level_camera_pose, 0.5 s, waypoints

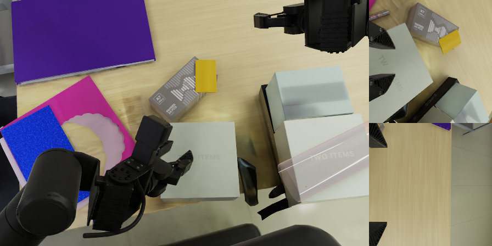R 228 628 492, -13 75 65, 98 -1 21, 108. L -14 690 172, 40 77 50, 86 -11 -50, 43. Camera 880, 0 94 33, 100 0 0
R557657373487575565598499521108 L496672293540577550586489450043

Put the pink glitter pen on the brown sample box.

R557657373487575565598500521108 L478682297527582550594489467022
